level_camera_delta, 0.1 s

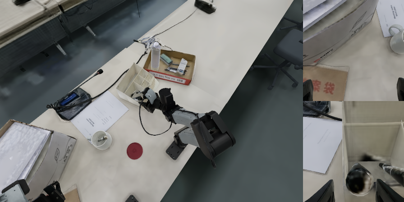R -43 736 367, -80 41 43, 47 0 88, 47. L -342 536 -75, -36 81 46, 78 0 62, 91. Camera 830, 1 90 44, 100 -1 0

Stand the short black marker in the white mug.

R488506512499503500501 L500500500500500500501
